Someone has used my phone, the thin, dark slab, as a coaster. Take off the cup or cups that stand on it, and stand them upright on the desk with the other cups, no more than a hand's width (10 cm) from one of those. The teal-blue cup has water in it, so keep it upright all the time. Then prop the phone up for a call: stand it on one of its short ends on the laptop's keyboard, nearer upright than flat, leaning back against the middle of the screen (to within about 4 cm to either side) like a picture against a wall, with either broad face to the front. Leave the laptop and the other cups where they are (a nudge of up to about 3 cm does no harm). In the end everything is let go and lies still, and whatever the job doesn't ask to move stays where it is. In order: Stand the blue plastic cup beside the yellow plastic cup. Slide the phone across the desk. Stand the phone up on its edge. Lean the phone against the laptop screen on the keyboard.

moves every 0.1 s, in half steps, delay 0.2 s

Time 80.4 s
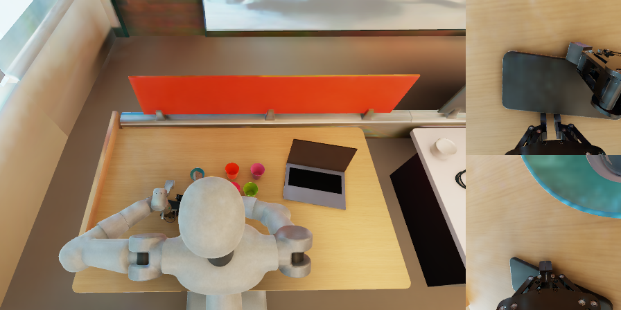C560 R429834369443580521579560488000e540763326 L423835347500600501600500499010e373739293

R485500471496494501506 L499492525506496500500
R485500471495494503506 L501494527506496500500
R487500472495494503506 L500494529506494500500
R488502470495494503506 L502494532508494500500
R486502469496494501505 L500492529508496500500
R486500469496494501505 L500490529508496500500
R486500469496494501506 L501490527508496500500
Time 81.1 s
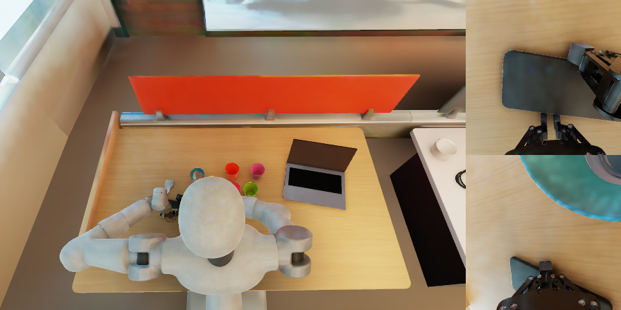C560 R429834369443579521579560488000e540763326 L423835347500600500600500500009e373740293

R486500469496494501506 L499490527508496500500
R486500469496494501506 L499490525506496500500
R486500469495494503506 L499490525506496500500
R486500469495494503506 L499490527508496500500
R486500469495494503506 L499490527508498500500
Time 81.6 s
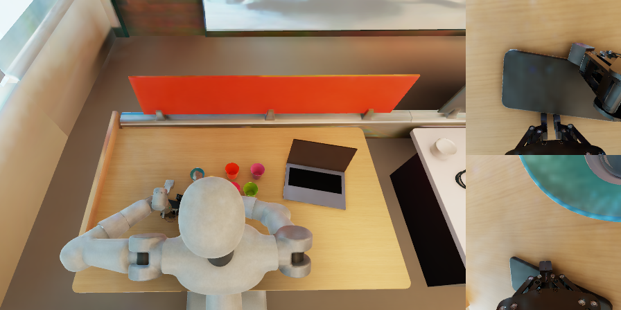C560 R429834369443580521579560488000e540763326 L423835348500600500600500500009e373740293

R486502467496494501506 L499490525506498500500
R486500467496494501506 L499490525506498500500
R486500467496494501506 L501494527506498500500
R484500467495494503506 L501496527508498500500
R484502469495494503505 L501496527508496500500
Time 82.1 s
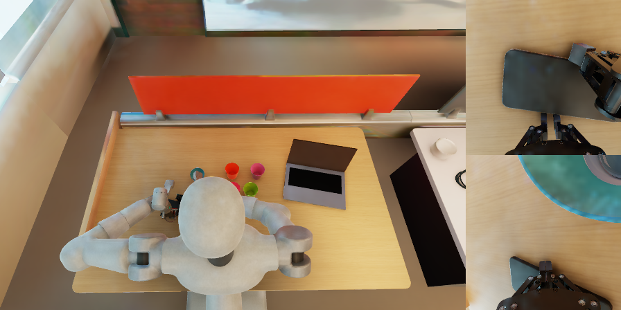C560 R429834369444580522579560488000e540763326 L423835348500600500600500500009e373740293

R484502467495494503505 L501494525508496500500
R484500467495494503506 L499492527508496500500
R484500467495494503506 L499492525506496500500
R484500467496494501506 L500492523506496500500
R484500467496494501506 L500492523506496500500
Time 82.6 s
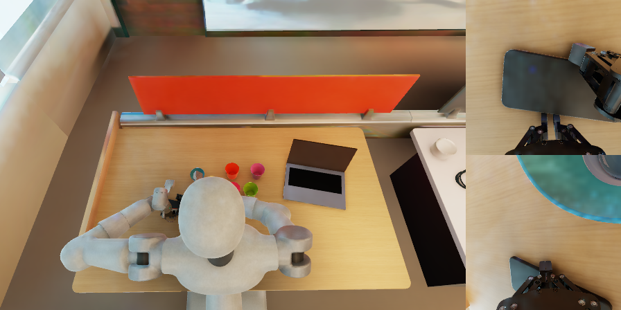C560 R429834369443580522579560488000e540763326 L423836348500600500600500500008e374740293

R484500467495494503506 L500492523506496500500
R484500467495492503506 L500492523506498500500
R484500467495492503506 L500492523508498500500
R484500467495494503506 L500492523508498500500
R484500467495494503506 L500492523506496500500
R484500467496494501506 L500492523507496498500
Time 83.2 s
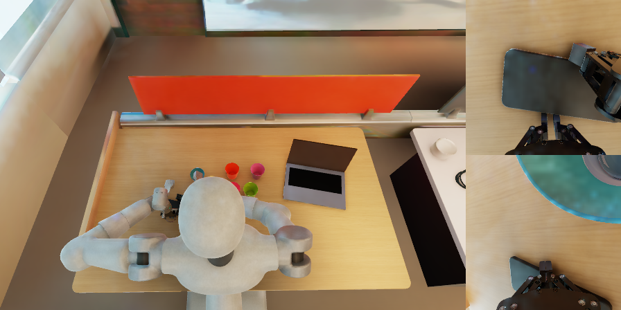C560 R429834369443580522579560488000e540763326 L423836348499600501600501500008e374740293

R484500467496494501506 L500492523507498498500
R484500467495494503506 L500492523506498500500
R484500467495492503506 L500492523506498500500
R484500467495492503506 L500492523506498500500
R484500467495494503506 L500492523506498500500
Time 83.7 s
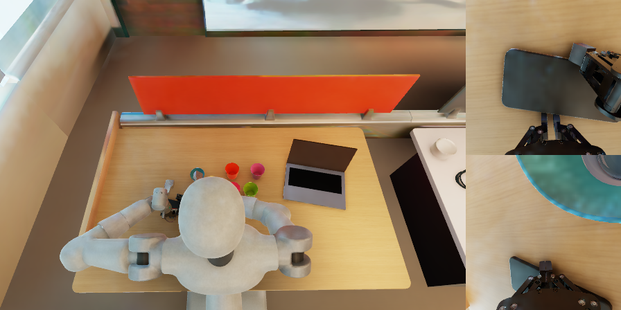C560 R430834369444580522579560488000e540763326 L423836348500600501600500500008e373740293

R484500467495494503506 L500492523506496500500
R484500467496494501506 L499484525507498496500
R484500467496494501506 L499474525507500491500
R484500467495494503506 L499472527506500477500
R484500467495492503506 L498476529507500467500
R484502467495492503506 L488480530507500467500
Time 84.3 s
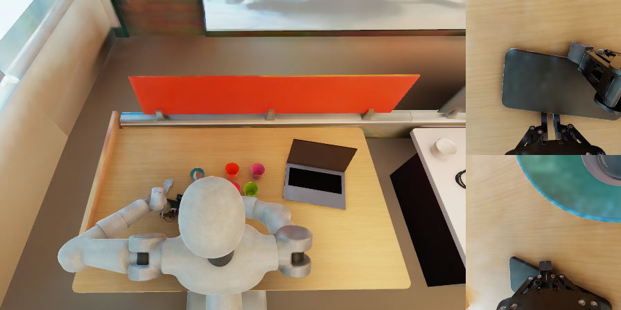C560 R430834369444580522579559488000e540763326 L424834348506600500600494499008e372738292

R482502466495492503505 L488480530508502465500
R484500467496494501505 L488482530507506467500
R484500467496494501506 L488484528505508468500
R484500467496494501506 L491488526504514470500
R484500467495494503506 L492488527504520472500
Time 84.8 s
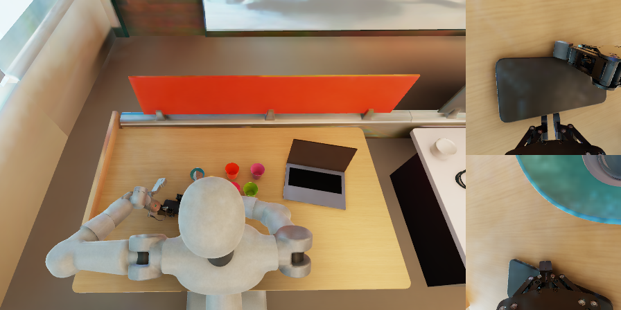C560 R430834369443580522579560488000e540763326 L424831348539592498592461493008e369731289

R484500467495494503506 L498490522506520479500
R484502469495494503505 L500490521510516486500
R484502469495494503505 L504488516513508491500
R486500469496494501505 L506488510514500496500
R486500469496494501506 L504484507511498497500
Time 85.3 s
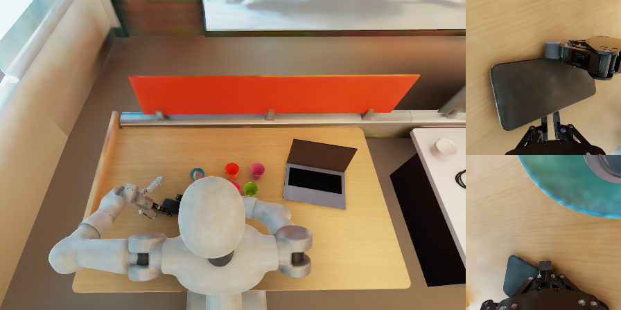C560 R429834369443580522579560488000e540763326 L422830349554584491581446478008e369732291

R486500469495494503506 L503482505509498498500
R485500471497494503506 L502480507507498498500
R487500473498494501506 L502478509507498498500
R488502476498494501505 L502476515507498498500e494478500
R489502478498496501505 L502478515507498498500
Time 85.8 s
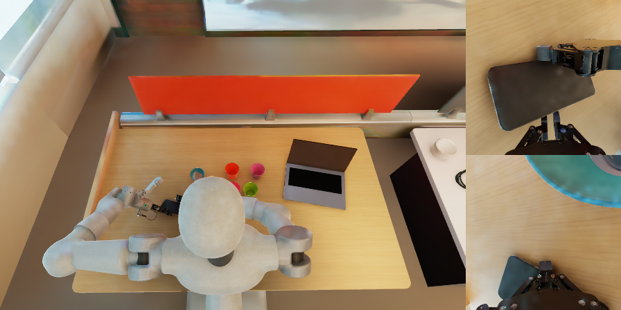C560 R429834368443579521579560488000e540763326 L423827349555583497581446476008e368728288

R489500478498496501506 L501478519
R489500480498496501506 L503480519
R491500481498496501506 L502486515
R491500481498496501506 L500492508
R491500481498496501506 L501496504
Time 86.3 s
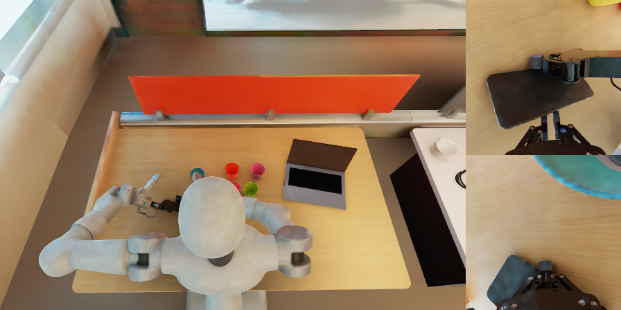C560 R429834367443579520579560489000e540763326 L424822351556583500580445476008e367725288

R491500481498496501506 L501498504
R491500481498496501506 L499498504
R491500481498496501506 L499498504
R491502481498496501506 L499498504
R491502481498496501506 L499498504
R491500481498496501506
R491500481498496501505
R491500481498496501505
R491500481498496501506 L501498504501498504500
R491502481498496501506 L500496506502498509500
